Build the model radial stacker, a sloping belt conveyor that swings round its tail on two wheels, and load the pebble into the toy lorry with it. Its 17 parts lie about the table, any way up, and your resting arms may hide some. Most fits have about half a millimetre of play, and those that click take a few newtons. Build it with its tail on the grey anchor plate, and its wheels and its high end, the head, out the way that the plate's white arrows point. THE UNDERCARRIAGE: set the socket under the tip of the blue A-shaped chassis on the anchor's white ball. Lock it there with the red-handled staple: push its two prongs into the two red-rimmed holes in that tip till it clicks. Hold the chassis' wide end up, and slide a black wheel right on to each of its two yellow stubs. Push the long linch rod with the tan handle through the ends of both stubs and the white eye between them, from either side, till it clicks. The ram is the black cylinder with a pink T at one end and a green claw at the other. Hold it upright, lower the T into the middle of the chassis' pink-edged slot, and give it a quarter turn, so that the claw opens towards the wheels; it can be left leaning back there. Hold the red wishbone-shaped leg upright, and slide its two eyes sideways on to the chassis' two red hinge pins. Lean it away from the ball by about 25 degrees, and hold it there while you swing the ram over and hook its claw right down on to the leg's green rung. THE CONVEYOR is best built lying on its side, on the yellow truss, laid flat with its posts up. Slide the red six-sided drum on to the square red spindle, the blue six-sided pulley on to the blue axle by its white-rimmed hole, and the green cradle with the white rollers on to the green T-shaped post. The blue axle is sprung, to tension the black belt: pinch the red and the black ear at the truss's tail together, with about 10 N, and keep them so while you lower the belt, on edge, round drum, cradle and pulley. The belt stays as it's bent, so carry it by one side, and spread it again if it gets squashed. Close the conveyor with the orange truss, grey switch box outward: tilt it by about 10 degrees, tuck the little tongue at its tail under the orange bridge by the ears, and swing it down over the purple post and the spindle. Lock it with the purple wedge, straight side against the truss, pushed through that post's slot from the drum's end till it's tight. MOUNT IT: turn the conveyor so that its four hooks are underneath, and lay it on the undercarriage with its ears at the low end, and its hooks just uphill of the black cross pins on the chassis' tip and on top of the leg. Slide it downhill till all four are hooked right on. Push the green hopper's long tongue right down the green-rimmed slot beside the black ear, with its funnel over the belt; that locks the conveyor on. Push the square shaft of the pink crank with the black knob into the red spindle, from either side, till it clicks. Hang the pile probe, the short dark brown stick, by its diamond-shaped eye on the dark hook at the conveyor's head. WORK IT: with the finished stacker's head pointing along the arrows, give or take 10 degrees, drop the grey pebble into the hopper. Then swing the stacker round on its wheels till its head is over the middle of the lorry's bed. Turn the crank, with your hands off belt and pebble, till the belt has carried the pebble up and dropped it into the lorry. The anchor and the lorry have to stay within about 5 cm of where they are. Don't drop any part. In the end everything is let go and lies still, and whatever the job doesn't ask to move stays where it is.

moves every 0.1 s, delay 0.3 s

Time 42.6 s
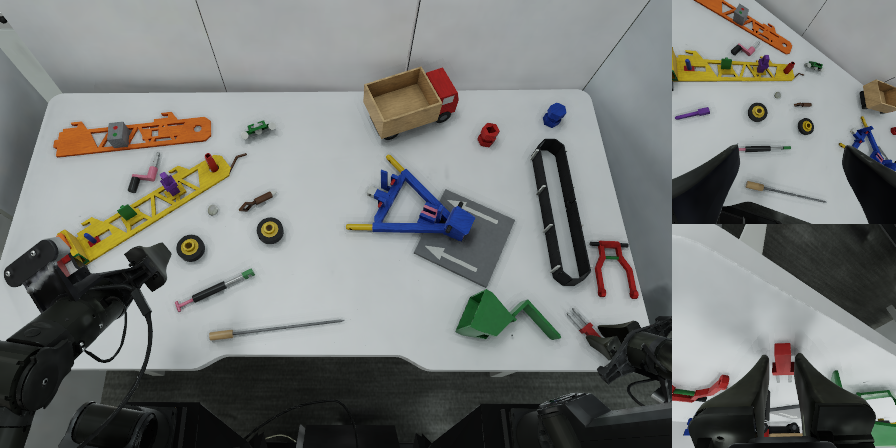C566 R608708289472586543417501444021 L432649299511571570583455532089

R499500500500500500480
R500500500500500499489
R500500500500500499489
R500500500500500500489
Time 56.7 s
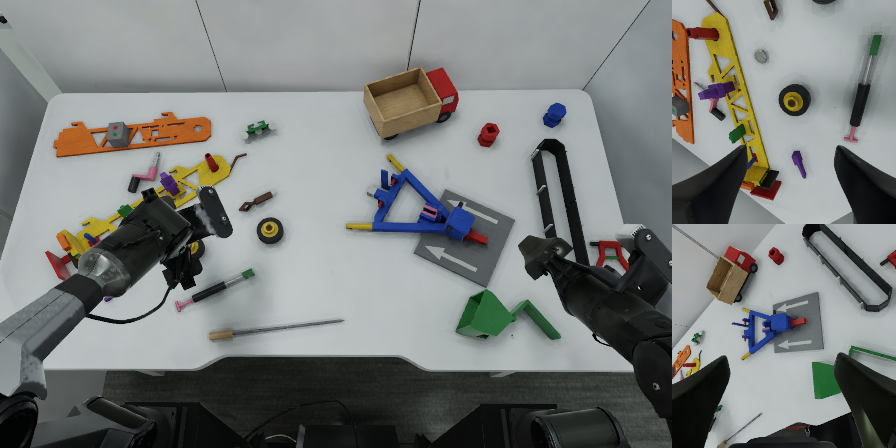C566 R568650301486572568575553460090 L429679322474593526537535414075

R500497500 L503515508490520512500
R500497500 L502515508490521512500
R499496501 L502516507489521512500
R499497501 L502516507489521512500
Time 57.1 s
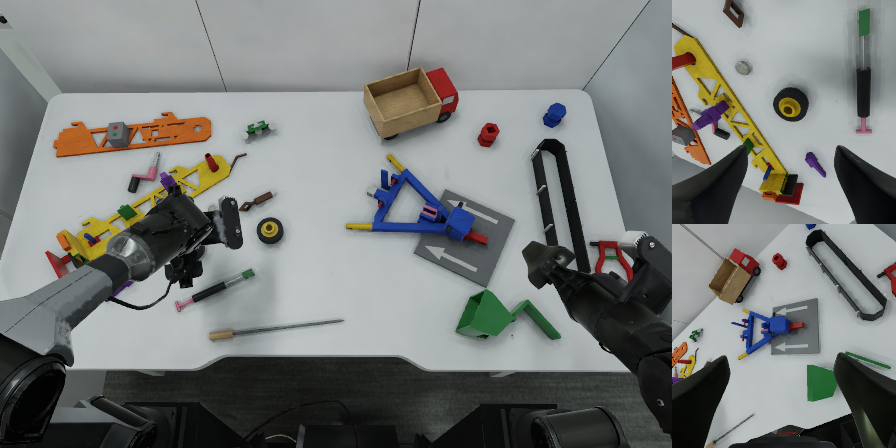C566 R568649299487571569578550463090 L430684325468592522513528405075

R499497500 L503515507490519511500
R499497500 L502513506491517510500
R500497501 L502511505492515509500
R500498501 L501507504495510506500
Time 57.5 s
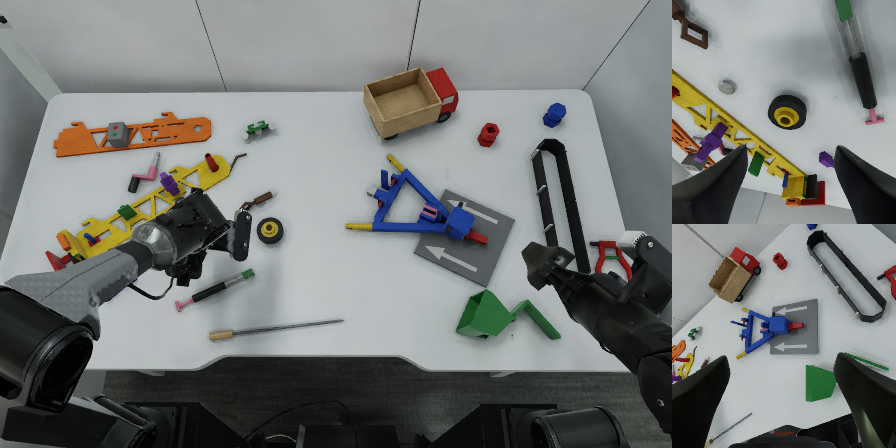C566 R568649299487571569579549464090 L431689327462591519489516402075

L501506504496509505500
L501506504495509505500
L502508504494510506500
L503509504494511506500
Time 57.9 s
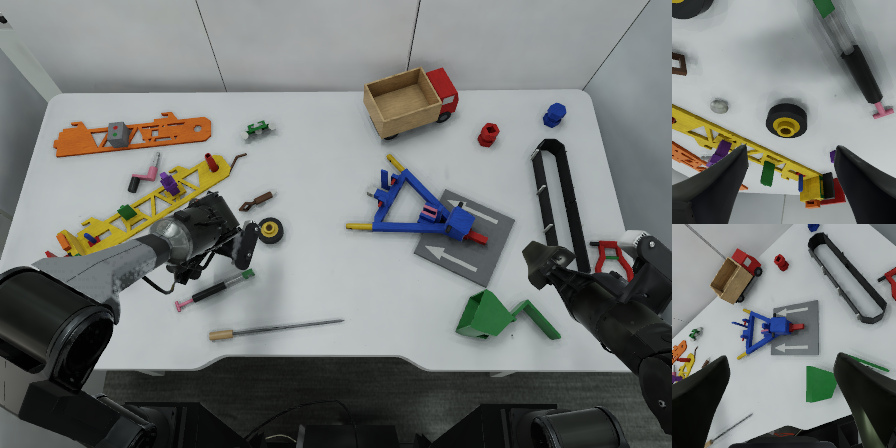C566 R568648300487570570580549465090 L432693328458589518474507404075

L502506503496508505500
L501503502498505504500
L501501502499503502500
L501500502
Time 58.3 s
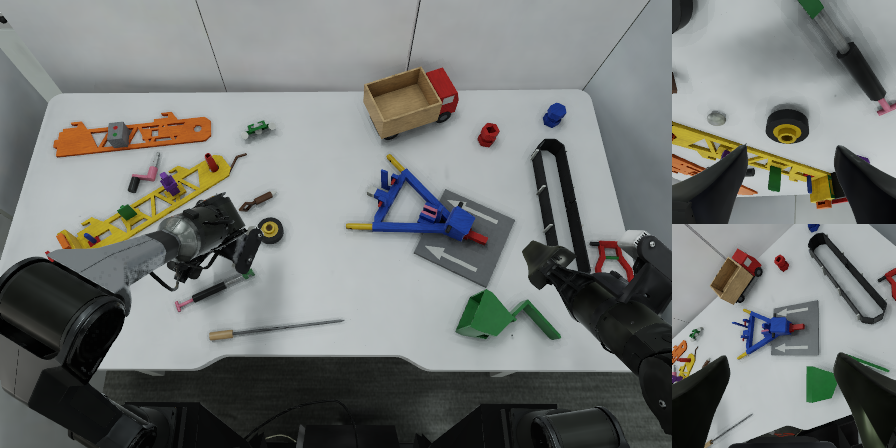C566 R568648300487570570580549465090 L432695329456588517466501406075

L501500502
L501501502
hold
hold
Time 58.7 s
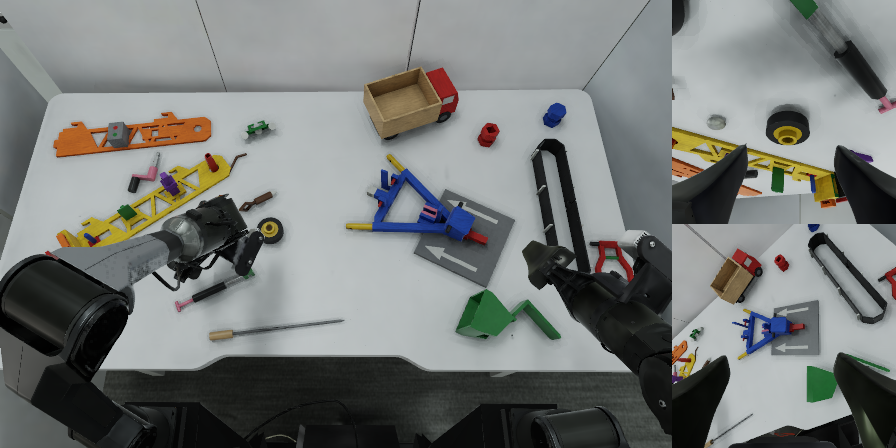C566 R568648300487570570579550465090 L432696329455588517463500407075

hold
hold
hold
hold
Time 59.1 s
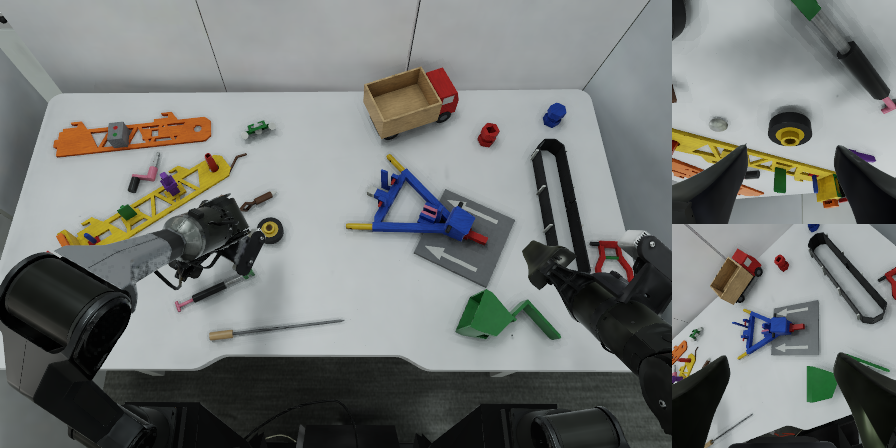C566 R568648300487570570579550465090 L433696329455588517462499407075

L496508501
L493516502
L494516503
L493517502
L492516501
L492515501
L493513500
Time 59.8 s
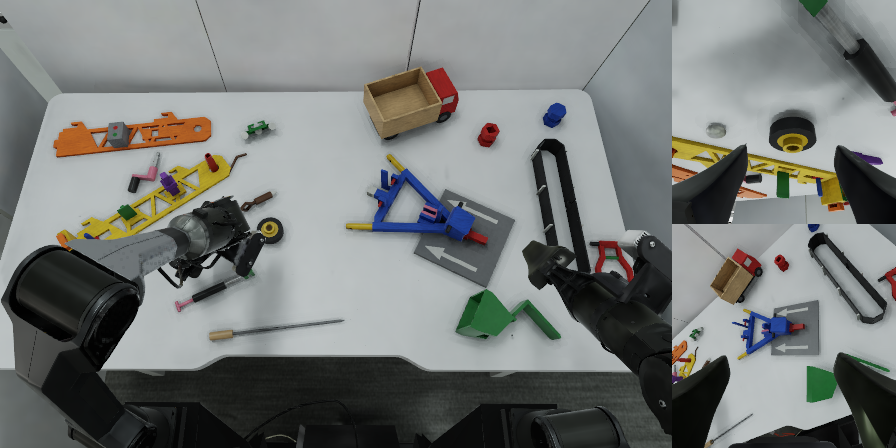C566 R568648300487570570579550465090 L432699330454587518460498408075

L494511500
L495511499
L495511499
L495510498
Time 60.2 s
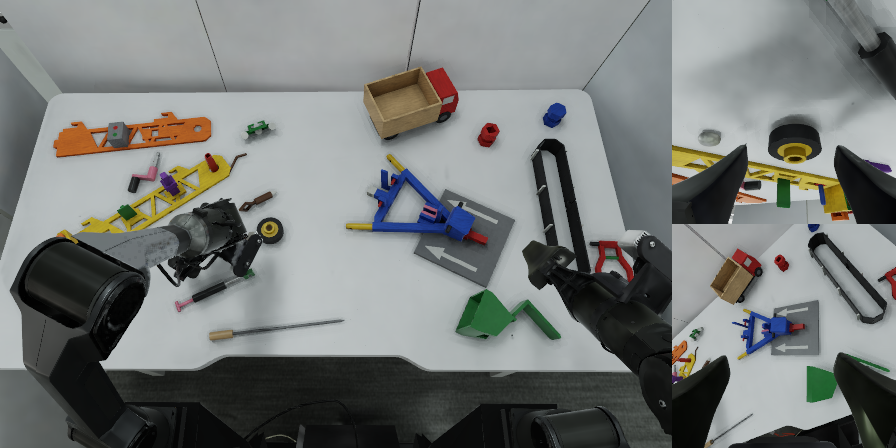C566 R568648300487570570579550465090 L430703331454587518460498408075

L495509498
L495508498
L497507498500499499483
L498505497500499499483
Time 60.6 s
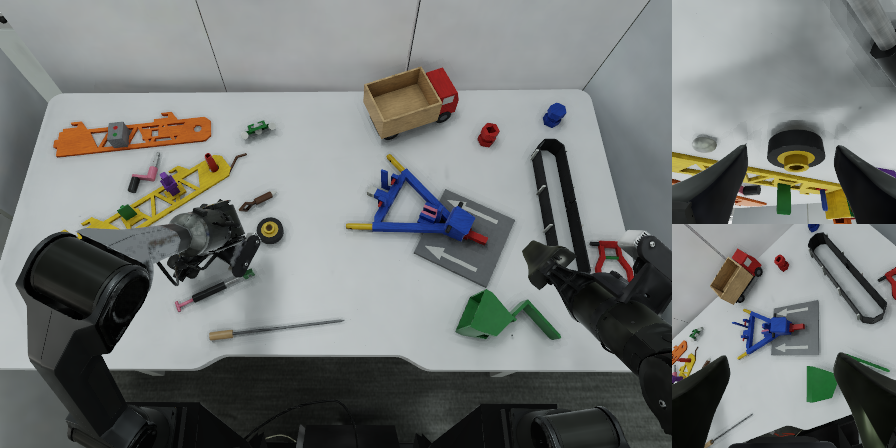C566 R568648300487570570579550465090 L429705332454587518460498408075

L498504497500499499491
L498504496
L499504496
L499503497
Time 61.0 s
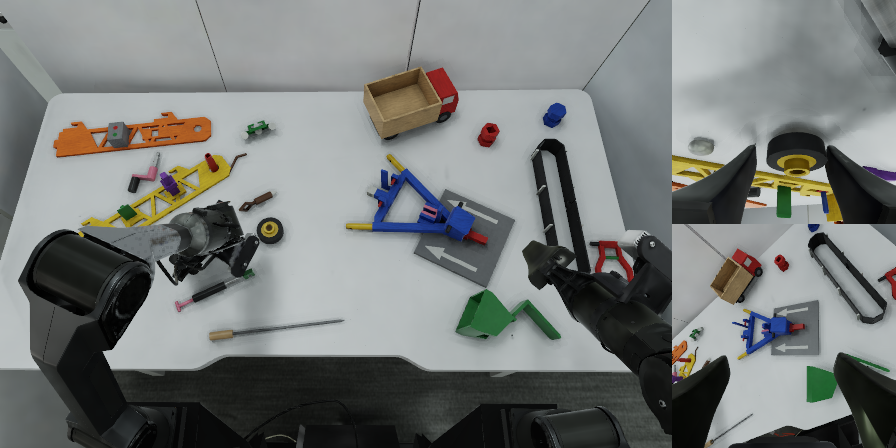C566 R568648300487570570579550465090 L428706332454587518460498408059

L499501499500499499460
L499501499500499500460
L500500500500500500460
L500500499500500500460
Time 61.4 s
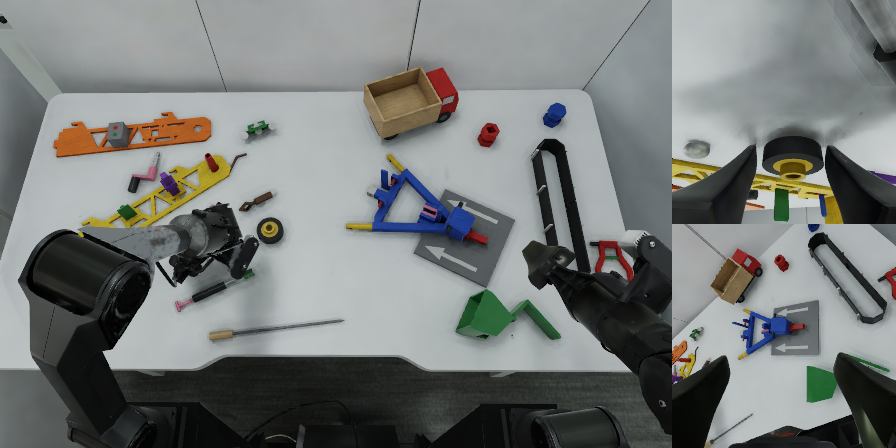C566 R568648300487570570579550465090 L428707332454587518460498408054

L500500499500500500460
hold
hold
hold
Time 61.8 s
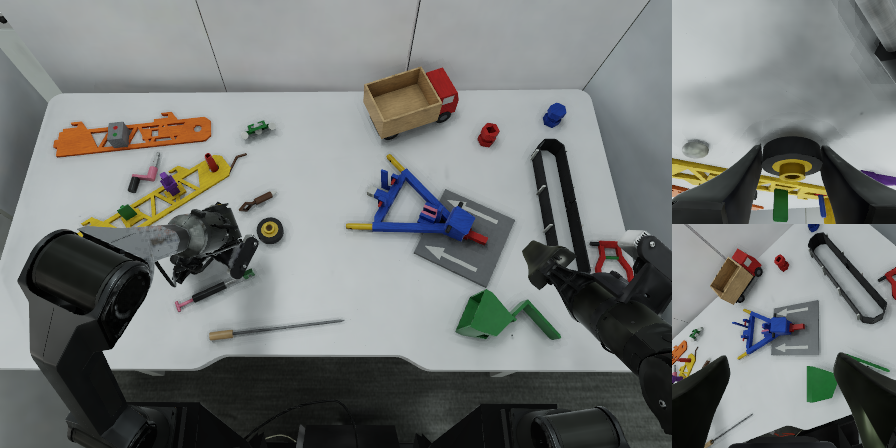C566 R568648300487570570579550465090 L428707332455587518461499408049

hold
R494500509495503505460 L500487500
R489501518490507510460 L500474500
R483503526486510514462 L504467502504501497490
R481507528484512515481 L508465504508501495490
R479511528483512515493 L514469510513503491490
R478513528482513514500 L518475512516504488490
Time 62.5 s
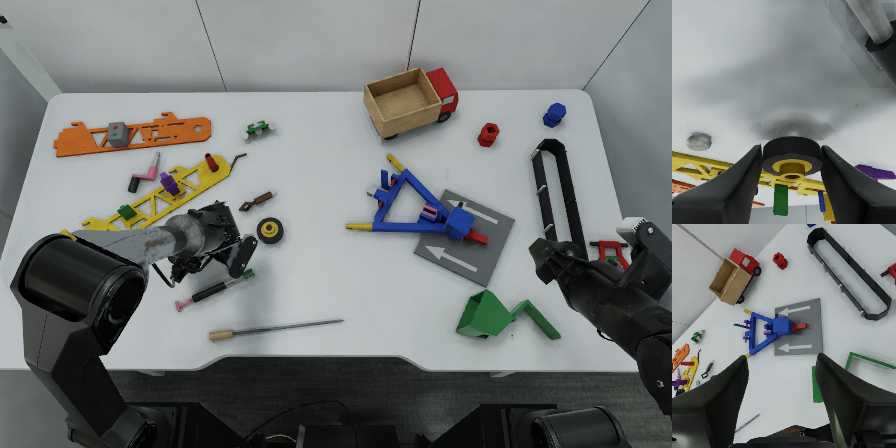C566 R567648303486573567575552459051 L428704331455588518460499408049

R476517527481513513500 L526480516517505484490
R475519527481514512500 L530482520518505483490
R475523526481514511500 L534483523517505482490
R474526525481514510500 L536484525517505481490
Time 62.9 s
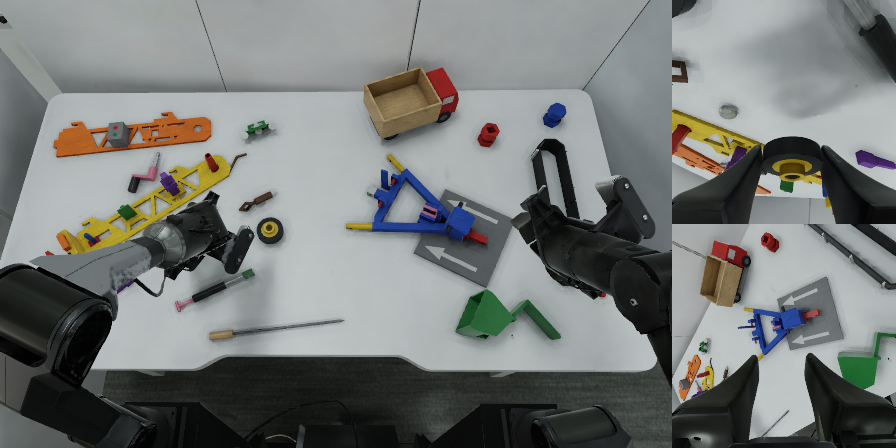C566 R561650314482581555559554440038 L431695333464588529460513409049

R482518515487510506500 L527487519512504486490
R481520513487510505500 L528488518510504485490
R479523515486511505500 L530489520510504484490
R482521512487510504500 L526490518509503486490
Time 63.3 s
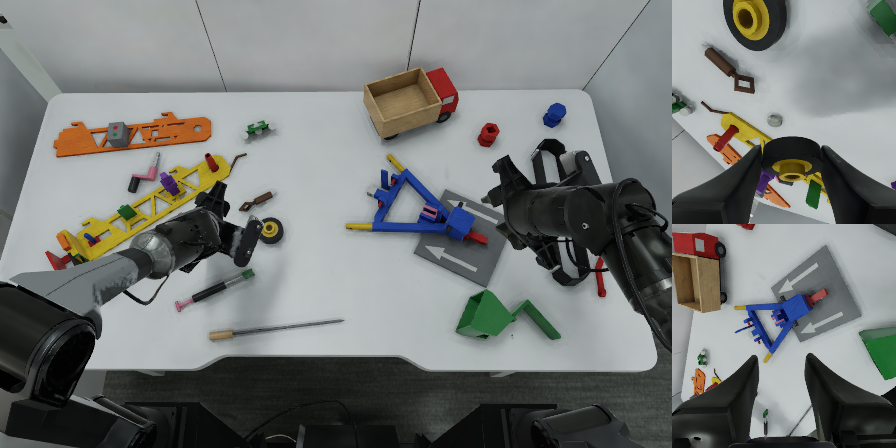C566 R553657324479589541543546422038 L439692338482587545460536415049

R481525511486511504500 L529490519508503484490
R480528511485512504500 L531492520507504483490
R482525509487510503500 L528493518506503485490
R481528508487511503500 L531493520505504484490
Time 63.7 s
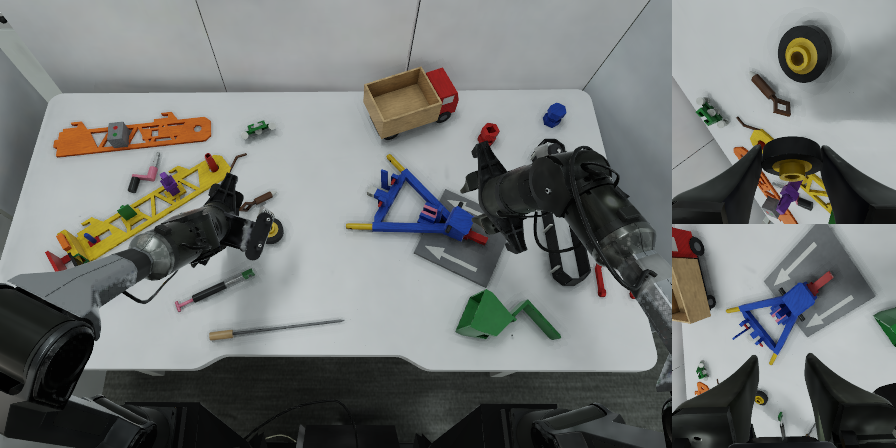C566 R548664330479592532531537413038 L448690342497585553463548420049

R479531508486512502500 L533493521505504483490
R481529506487511502500 L530493520504504484490
R480532505486512501500 L531494518503503483490
R480534504486512501500 L532495518502503482490
